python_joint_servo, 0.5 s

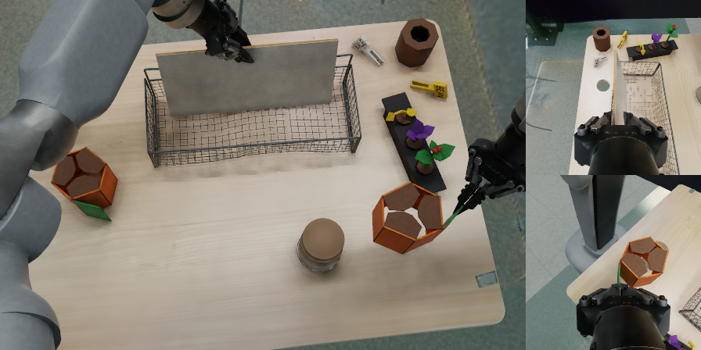R joints 28 29 -94 94 21 24 -67, 323 -266 186, -34 37 -86, 74 68 0, 2. L joints 5 -74 31 -43 2 17 73, 632 11 161, 2 -48 -88, -100 2 -3, 24. Camera 100 46 1077, 33 -4 -94, -11 -99 0
right.servo_j([0.484, 0.503, -1.642, 1.644, 0.371, 0.421, -1.176])
right.gripper.move(0.002)
left.servo_j([0.089, -1.297, 0.534, -0.744, 0.028, 0.301, 1.266])
left.gripper.move(0.024)

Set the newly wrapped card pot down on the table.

right.servo_j([0.507, 0.490, -1.638, 1.663, 0.378, 0.410, -1.193])
right.gripper.move(0.000)
left.servo_j([0.069, -1.280, 0.555, -0.771, 0.007, 0.325, 1.274])
left.gripper.move(0.026)
